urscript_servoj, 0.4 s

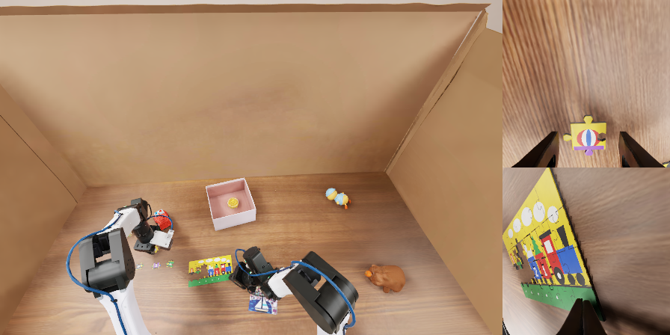R joints 38 105 33 24 -22 69, 258 32 14, 26 68 -68, -27 -63 -73, 2. L joints 14 126 90 -56 -1 113, 389 352 18, -3 0 -100, -99 14 3, 40. Camera -47 -32 909, 70 -3 -72, -6 -100 -1
servoj([0.6671, 1.8285, 0.5738, 0.4273, -0.3910, 1.2041]) # right
rq_move(251) # right
servoj([0.2521, 2.1997, 1.5782, -0.9721, -0.0118, 1.9686]) # left
rq_move(149) # left

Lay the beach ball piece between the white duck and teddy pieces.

servoj([0.6710, 1.8289, 0.5721, 0.4176, -0.3762, 1.2078]) # right
rq_move(247) # right
servoj([0.2526, 2.2035, 1.5569, -0.9419, -0.0127, 1.9699]) # left
rq_move(147) # left
